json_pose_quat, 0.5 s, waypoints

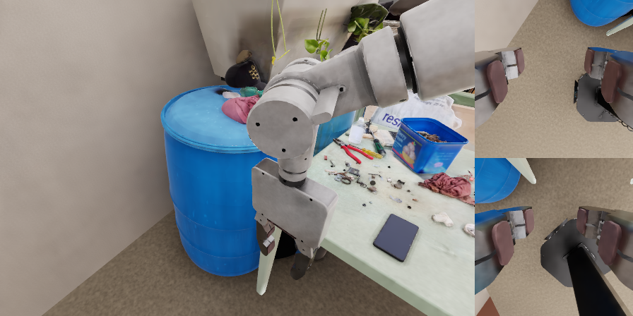R 381 -111 48, 7 -6 -100, -71 -70 -1, 76. L 267 511 272, 30 -2 -96, 0 -100 2, 102. Base. Camera 56 -1 578, 83 0 -56, 0 -100 0
{"right": {"position": [0.381, -0.111, 0.048], "rotation": [0.015, 0.922, -0.385, 0.043], "gripper": 0.076}, "left": {"position": [0.267, 0.511, 0.272], "rotation": [0.008, 0.989, 0.003, 0.149], "gripper": 0.102}, "base": [0.000, 0.000, 0.000]}

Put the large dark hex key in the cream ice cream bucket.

{"right": {"position": [0.492, -0.176, 0.033], "rotation": [0.091, 0.890, -0.372, 0.247], "gripper": 0.075}, "left": {"rotation": [0.008, 0.989, 0.003, 0.150]}}
